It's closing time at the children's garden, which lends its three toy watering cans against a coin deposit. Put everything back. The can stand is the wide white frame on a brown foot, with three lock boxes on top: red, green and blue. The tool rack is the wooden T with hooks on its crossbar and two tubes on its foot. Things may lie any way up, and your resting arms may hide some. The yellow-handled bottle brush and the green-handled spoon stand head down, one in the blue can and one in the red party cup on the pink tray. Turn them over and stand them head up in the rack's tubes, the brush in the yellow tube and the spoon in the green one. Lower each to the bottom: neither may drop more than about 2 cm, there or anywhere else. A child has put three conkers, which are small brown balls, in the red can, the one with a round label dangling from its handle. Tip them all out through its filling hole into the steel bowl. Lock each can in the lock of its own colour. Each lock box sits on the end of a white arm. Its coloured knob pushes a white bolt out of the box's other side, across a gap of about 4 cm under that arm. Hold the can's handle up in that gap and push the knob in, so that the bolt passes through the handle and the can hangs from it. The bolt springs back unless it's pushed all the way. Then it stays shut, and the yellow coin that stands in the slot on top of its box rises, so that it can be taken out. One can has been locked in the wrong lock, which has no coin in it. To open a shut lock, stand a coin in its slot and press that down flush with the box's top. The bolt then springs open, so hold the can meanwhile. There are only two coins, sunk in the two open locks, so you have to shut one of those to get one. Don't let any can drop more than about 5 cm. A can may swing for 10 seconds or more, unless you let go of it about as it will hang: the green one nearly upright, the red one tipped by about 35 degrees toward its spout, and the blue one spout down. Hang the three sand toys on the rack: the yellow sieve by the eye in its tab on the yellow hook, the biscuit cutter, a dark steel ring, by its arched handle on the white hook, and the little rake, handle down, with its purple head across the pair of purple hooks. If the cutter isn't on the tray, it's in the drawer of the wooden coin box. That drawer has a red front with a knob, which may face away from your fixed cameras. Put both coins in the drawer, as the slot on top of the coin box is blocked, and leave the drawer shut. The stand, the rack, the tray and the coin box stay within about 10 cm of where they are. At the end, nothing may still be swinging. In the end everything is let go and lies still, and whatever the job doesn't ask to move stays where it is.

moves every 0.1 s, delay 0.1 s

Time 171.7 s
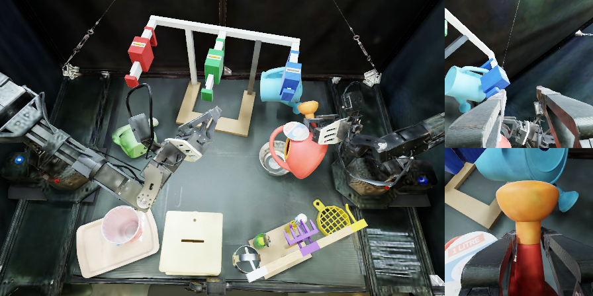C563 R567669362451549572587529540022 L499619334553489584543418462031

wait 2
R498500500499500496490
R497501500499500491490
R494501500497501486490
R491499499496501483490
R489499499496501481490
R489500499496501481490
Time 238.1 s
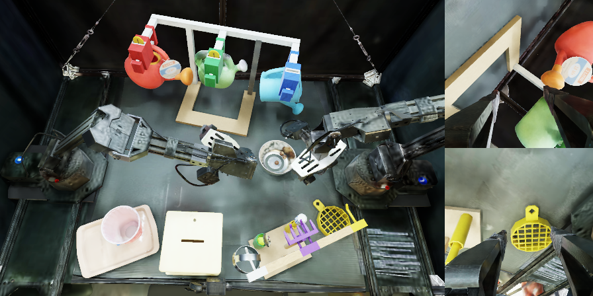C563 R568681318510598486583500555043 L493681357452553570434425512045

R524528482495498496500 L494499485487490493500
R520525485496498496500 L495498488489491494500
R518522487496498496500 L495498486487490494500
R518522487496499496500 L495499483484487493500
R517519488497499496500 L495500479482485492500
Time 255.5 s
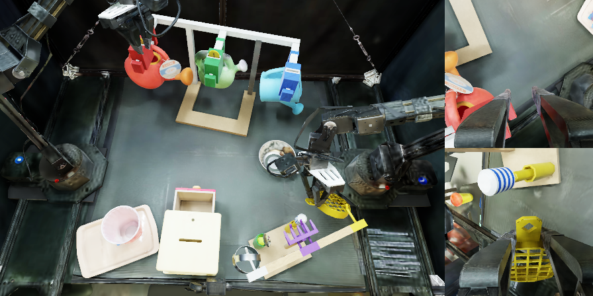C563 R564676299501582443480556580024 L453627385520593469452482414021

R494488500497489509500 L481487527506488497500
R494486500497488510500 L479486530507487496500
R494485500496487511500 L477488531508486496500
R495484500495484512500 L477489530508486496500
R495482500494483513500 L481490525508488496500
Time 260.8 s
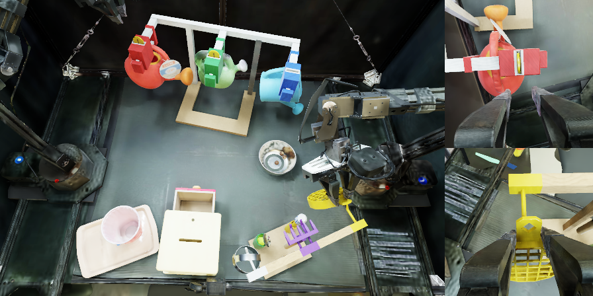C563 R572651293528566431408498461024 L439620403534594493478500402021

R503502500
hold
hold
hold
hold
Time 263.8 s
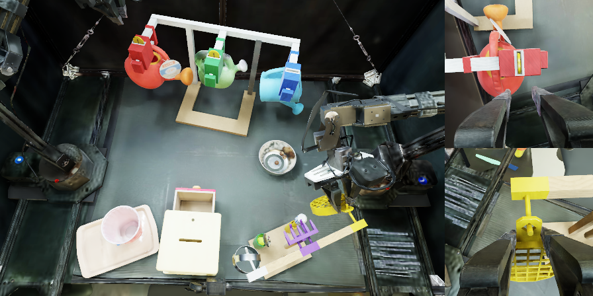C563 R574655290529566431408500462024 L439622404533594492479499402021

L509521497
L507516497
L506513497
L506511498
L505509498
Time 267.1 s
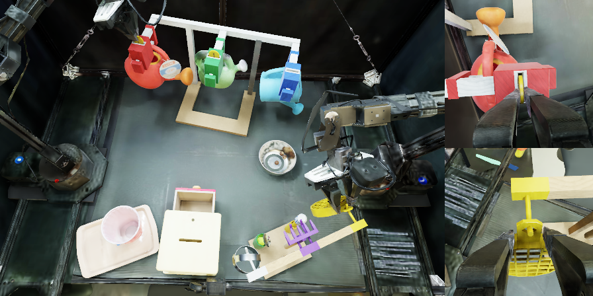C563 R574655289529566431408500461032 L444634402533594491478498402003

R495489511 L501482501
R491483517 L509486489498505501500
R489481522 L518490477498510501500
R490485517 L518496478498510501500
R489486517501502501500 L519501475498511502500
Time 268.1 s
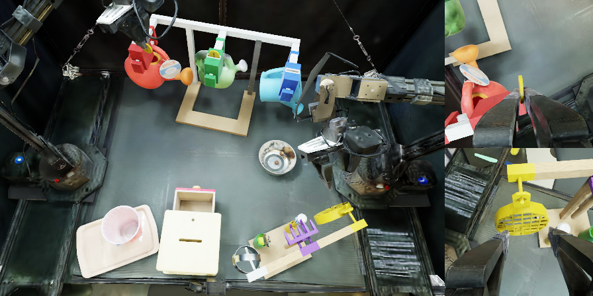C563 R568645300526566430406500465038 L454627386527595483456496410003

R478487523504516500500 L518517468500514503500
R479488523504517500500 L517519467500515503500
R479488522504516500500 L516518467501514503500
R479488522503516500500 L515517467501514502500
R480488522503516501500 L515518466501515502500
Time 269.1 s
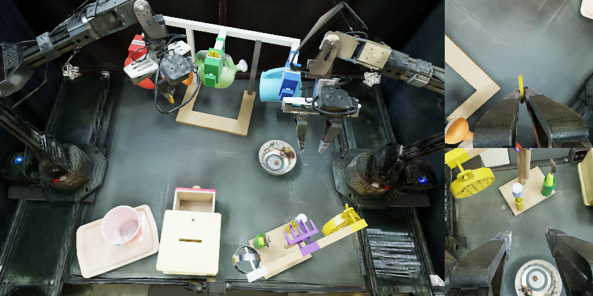C563 R552636317496573431401505510034 L469640358511597477421494438003

R481489523503517500489 L512527467501514502500
R481488523503517501494 L512528466501515503500
R481488523503517501500 L512529466501515503500
R482488524503517501500 L511530466501514502500
R483489524503517500500 L510530466501514502500
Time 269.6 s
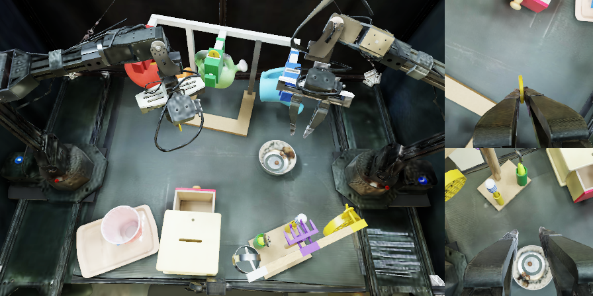C563 R544632326481575437407506535020 L476650341505597477409496459003

R482489525503517500500 L509530466500514502500
R482489525503517501500 L508530466501514502500
R482488525503517501500 L508530466501514501500
R483488526503517501500 L507530466501513501500
R483489527502518500500 L506531466500513501500
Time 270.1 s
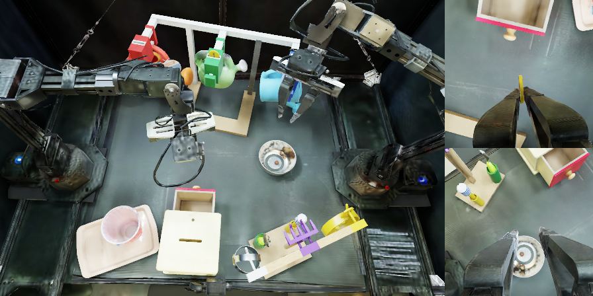C563 R538629334469577445416506555020 L480659328502598478403497478003

R483489526502517501500 L505529468500512501500
R481488530503519501500 L505530469501512501500
R479487534503522500500 L505529467500512500500
R485489526503516501500 L502523478500508500500
R485489527503516502500 L501519482500506500500
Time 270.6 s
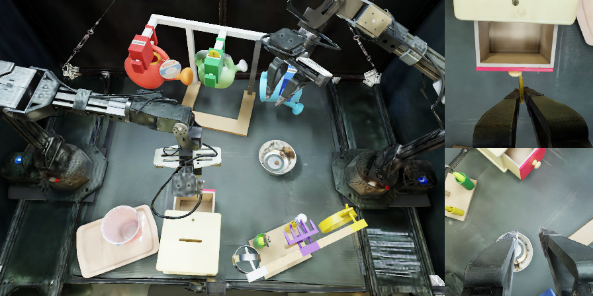C563 R530626344458579456434507575020 L484670313499598479400499497003

R482489532503520501500 L501519484500505500500
R479489538502524501500 L500518485500504500500
R479488540503524501500 L498515487500503501500
R480488541503525502500 L498511494
R480489540503525502500 L498508498
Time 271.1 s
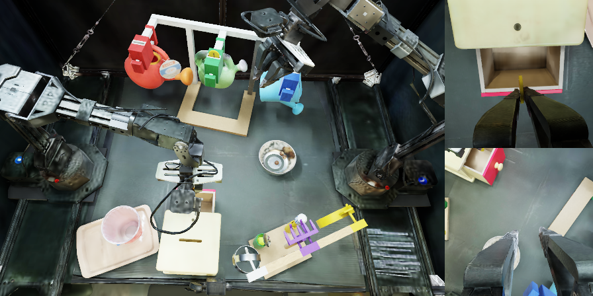C563 R522624358449581472461507592020 L485675306500598479400501504003

R481489541503524503500 L497507500
R481489542503524503500 L497506500
R482489542503524504500 L497506500
R484490539504522504500 L497506500
R489490530504516504500 L498505499
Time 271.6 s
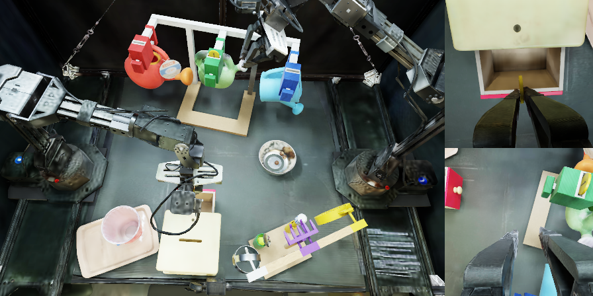C563 R514624371443582491492506600020 L485676306500598479400501504003

R491490525504513504500 L499503500
R492490522504511505500
R492490520503510505500
R494489516503508504500
R495489514503507504500
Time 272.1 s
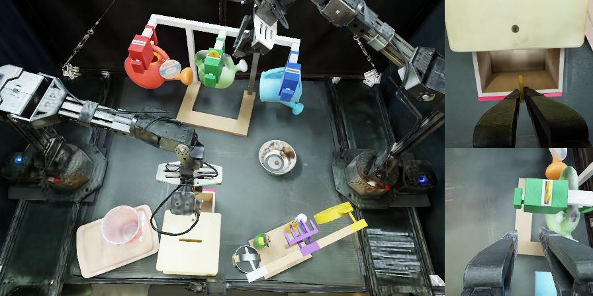C563 R509624381441581504511503599020 L484677306499598479400500504003

R496489513503506504500
R496488513503506505500
R496488513503505504500
R496489512503505504500
R496490511503505504500
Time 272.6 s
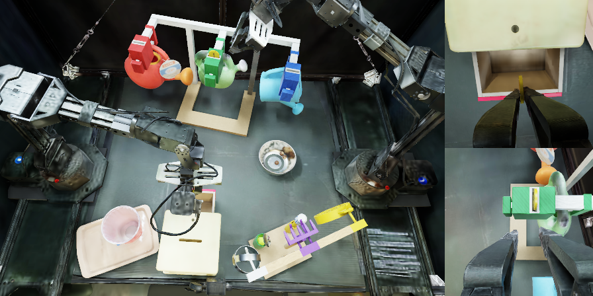C563 R507625385440579509519503598020 L484677306499598479400500505003

R498488509503504504500
R499488506503502503500
R500489505502502503500
R501487504503502503500
R501488504503502503500
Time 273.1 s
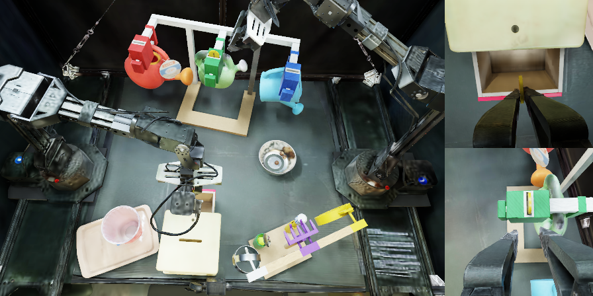C563 R506625387440579512521502598020 L484677306499598479400500505003

R500489504502501503500
R500489502502501503500
R501491501
R502494501
R501495500
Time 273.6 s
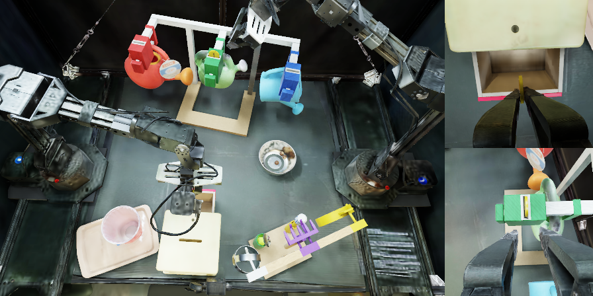C563 R506623388438578513522501597020 L484677306499598479400500505003

R501497500
hold
hold
hold
hold
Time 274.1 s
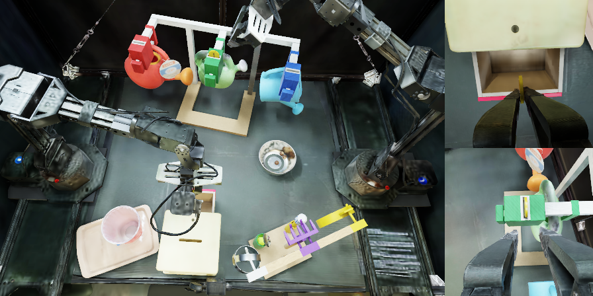C563 R506622388438577514522500597020 L484677306499598479400500505003

hold
hold
hold
hold
hold
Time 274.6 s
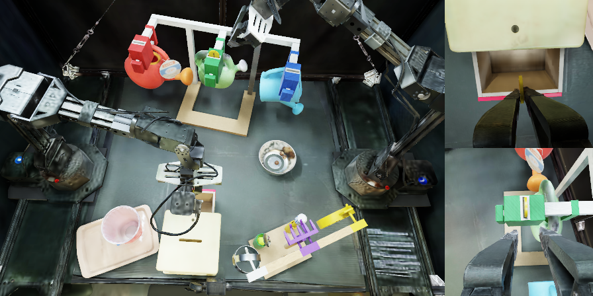C563 R506622388438577514522500597020 L484677306499598479400500505003

hold
hold
hold
hold
hold
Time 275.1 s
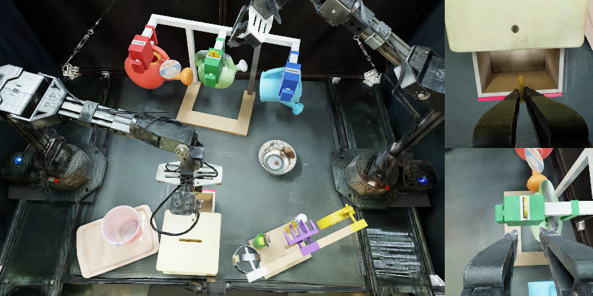C563 R506622388438577514522500597020 L484677306499598479400500505003

hold
hold
hold
hold
hold
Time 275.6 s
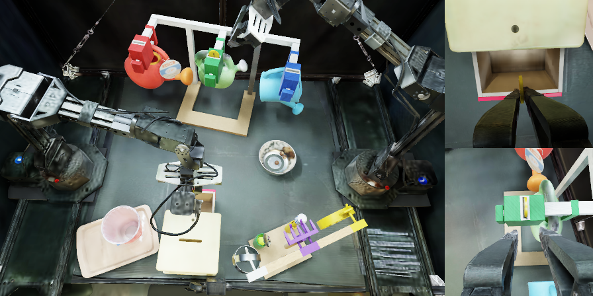C563 R506622388438577514522500597020 L484677306499598479400500505003

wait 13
L500511497
L500521495
L499529493
L498530492
L498529493
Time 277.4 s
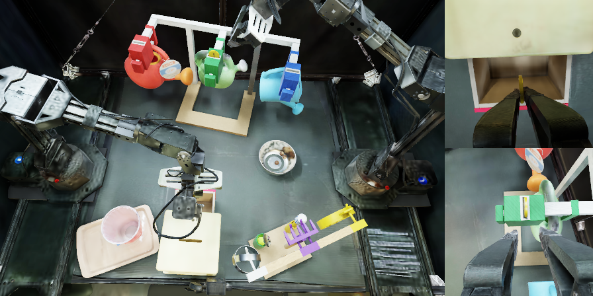C563 R506622388438577514523500597020 L485683305499598479400500504003

L499526494
L499519495
L499516496
L499514496
L499512496
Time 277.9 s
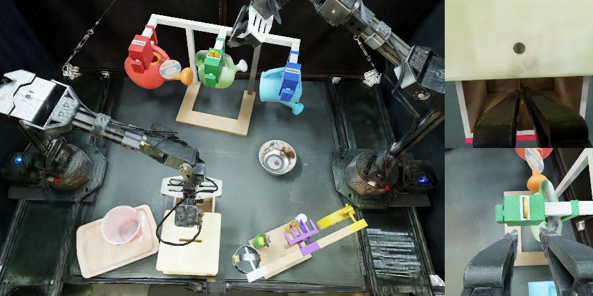C563 R506622388438577514523500597020 L484693303499598479400499504003

L499511497
L499509498
L499509498
L498509497
L498509497
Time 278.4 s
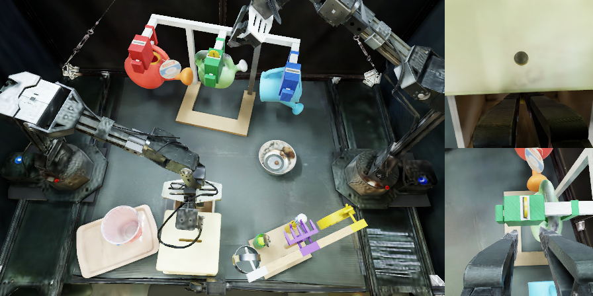C563 R506622388438577514523500597020 L484697302499598479400500504003

L499506498
L499504499
L499501499500501500514
L499501498500501500512
L499501499500501500508
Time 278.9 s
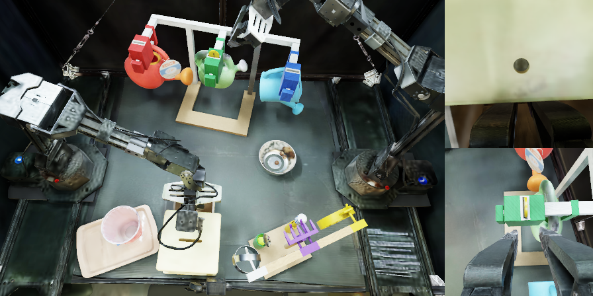C563 R506622388438577514522500597020 L484699301499598479400499504006

L498501499
hold
hold
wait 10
R494508503499500500500
R487517505498499500500
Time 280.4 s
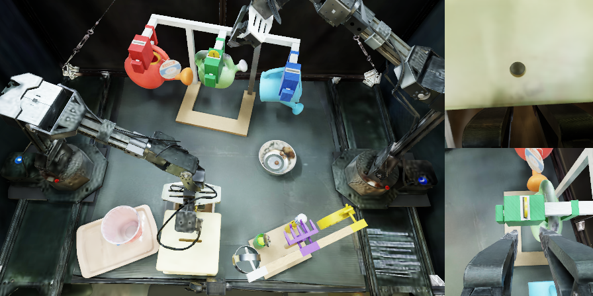C563 R506622388438577514523500597020 L484699301498598479400499505013

R483523506
R483525505497499499500
R487521503
R489519502
R490517501
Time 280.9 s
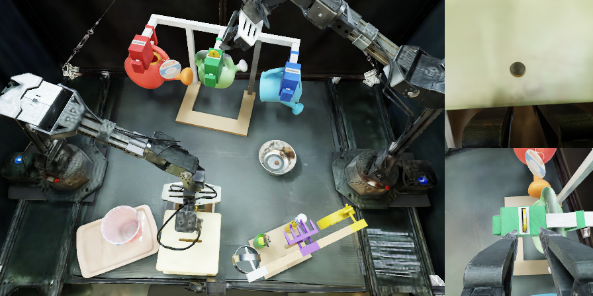C563 R501627390437576513523503597020 L484699301498598479400499505013

R491516500
R492516498
R493513498
R493514497
R493514497
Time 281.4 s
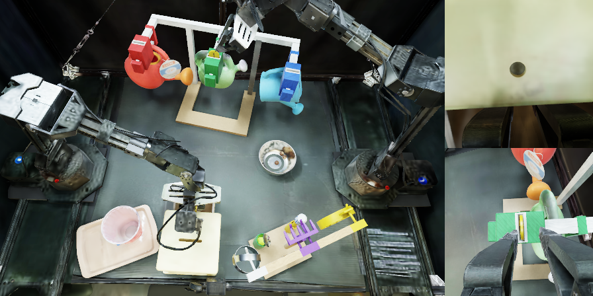C563 R499630391437576513524503597020 L484699301498598479400499505013

R491514497
R493513496
R495510496
R497508497
R497507496
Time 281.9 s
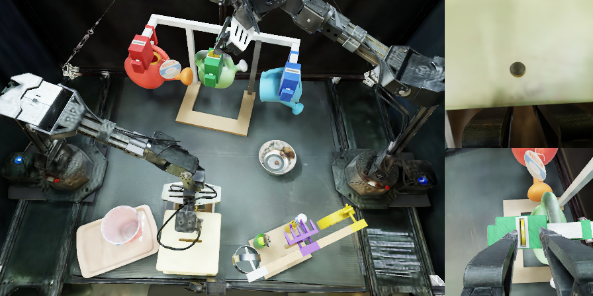C563 R497632392437576513524503597020 L484699301498598479400499505013

R497507496500498499494
R497507497500498499494
R498506497500498499490
R499504498499499499492
R499503499499500499494
R500501499500500500495
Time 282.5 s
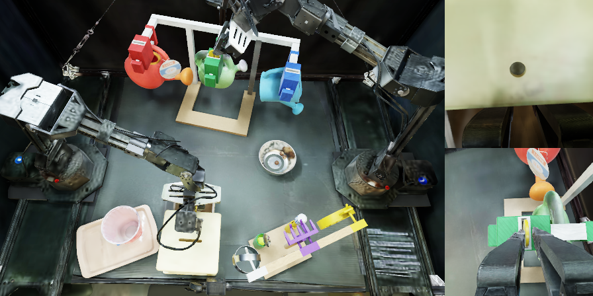C563 R497634391437577512522503597005 L484699301498598479400499505013

hold
hold
hold
hold
R501499500500500500504
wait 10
R500494500 L501487504
R500489500 L501475506
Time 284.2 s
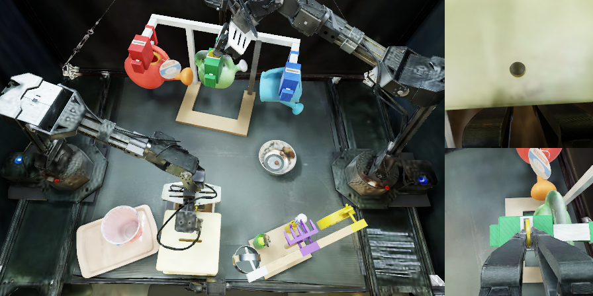C563 R496634390437577511522503598003 L484699301498598479400499505013

R499480501 L503462507
R498476501 L505455509
R496482492496505498500 L503454508
R493488481492509495500 L501454506499500499500
R491495475491510494500 L492460495
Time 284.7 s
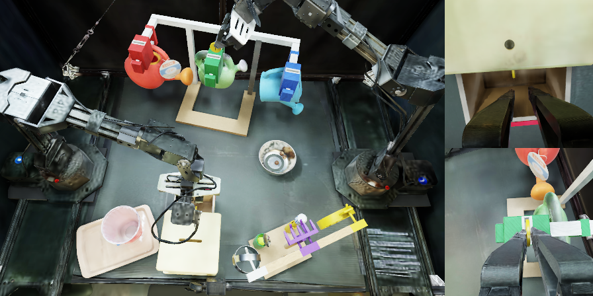C563 R497627389439579512526506596003 L483686303496598479400497506013

R490499473492510494500 L485465485500500500500
R492500477494510494500 L482471479500501500500
R493503479494511494500 L478475474
R493505479494511494500 L477476474
R492506480494511495500 L477479475
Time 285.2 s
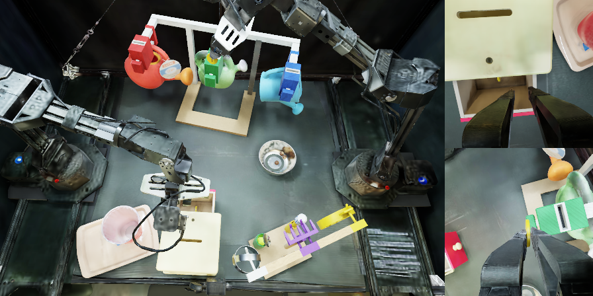C563 R495626378449585511543514589003 L475673296495598479400496506013

R492509476494512494500 L474482475501500499500
R491512473493514494500 L473484475501499498500
R492510479495511495500 L479489481
R491512476494511495500 L481490483
R491515472492515494500 L483491484499499498500
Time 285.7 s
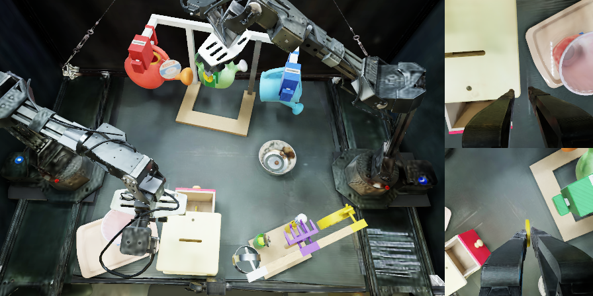C563 R493630368458590511559518578003 L465667286496598480400498506013

R490520467491516493500 L484492485
R489521463491515493500 L487493487
R492515475495510495500 L493496494
R493515476495510495500 L497498498
R492519474494513495500
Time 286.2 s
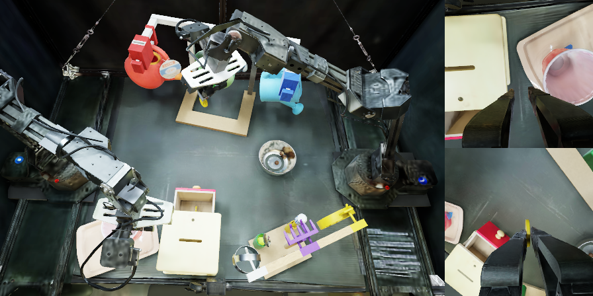C563 R491637355469595507577520561003 L459664281498598479400499506013

R492517476495511495500
R492518472495510495500
R492521470494511495500
R493519473494510495500
R493522471494510495500
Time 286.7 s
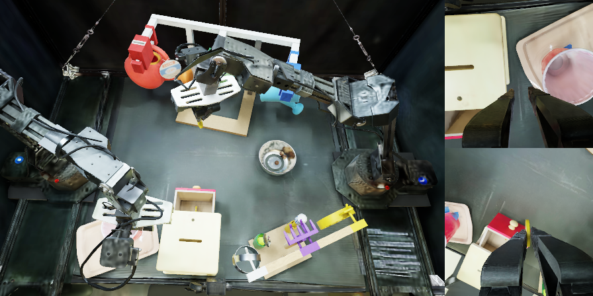C563 R489645344478598503588519543003 L459664281498598479400499506013

R493523470493511494500
R493523471494511494500
R494524470494510494500
R494524467493511494500
R494524468493510495500
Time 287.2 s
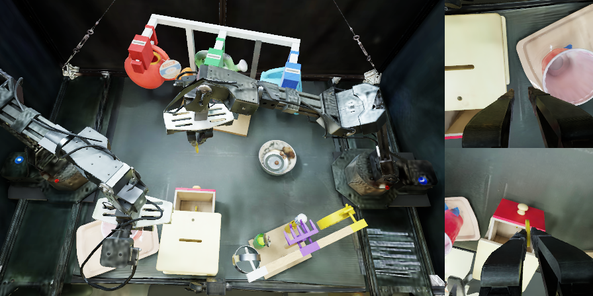C563 R487656330488599495596513523003 L459664281498598479400499505013

R495526467494510494500
R496527467494510494500
R498530467494509493500
R498527470494508494500
R499525474495507495500
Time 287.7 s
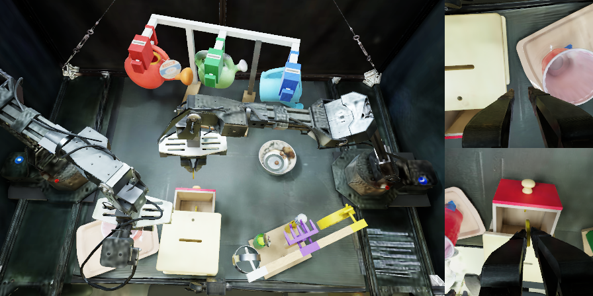C563 R485665316494599486600507506003 L459664281498598479400499505013

R500521478496506495500
R500516484497504496500
R500515486498503497500
R500513489499503498500
R500513489499502498500
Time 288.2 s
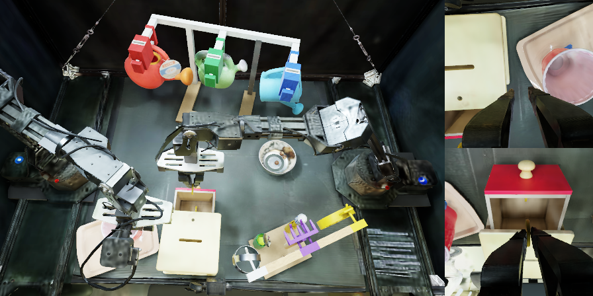C563 R485671309497598481600503498003 L459664281498598479400499505013

R501511490
R501511492499501498500
R501508494
R501508494500502498500
R501509493
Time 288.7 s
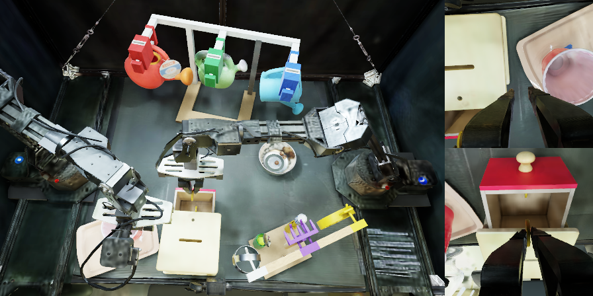C563 R484674306497598479600502496003 L459664281498598479400499505013

R501509493500501498500
R501507494
R501506496
R501505498
R501505499
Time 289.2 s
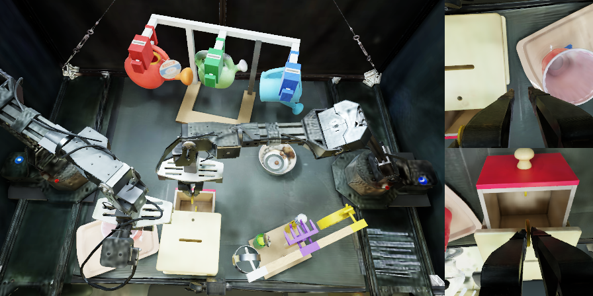C563 R484676304498598478600501494003 L459664281498598479400499505013

R501504498
R500503498
R501502498
R500500500
hold
hold
